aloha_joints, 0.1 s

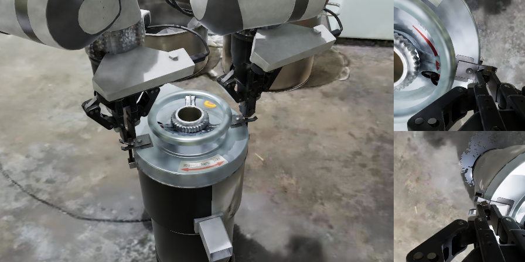R joints 31 27 -9 -140 12 167 -17, 448 -141 -22, 1 0 -100, -45 89 0, 13. L joints -30 24 0 -144 2 169 -60, 394 84 -21, 1 1 -100, -45 89 1, 13. Camera -130 -3 428, 75 -5 -66, -8 -100 -1
[-0.517, 0.427, 0.008, -2.509, 0.039, 2.945, -1.043, 0.15, 0.537, 0.468, -0.149, -2.435, 0.211, 2.909, -0.289, 0.15]

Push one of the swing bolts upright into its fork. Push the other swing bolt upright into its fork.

[-0.332, 0.435, -0.135, -2.507, 0.237, 2.943, -0.508, 0.01, 0.691, 0.481, -0.269, -2.417, 0.402, 2.857, 0.240, 0.00]
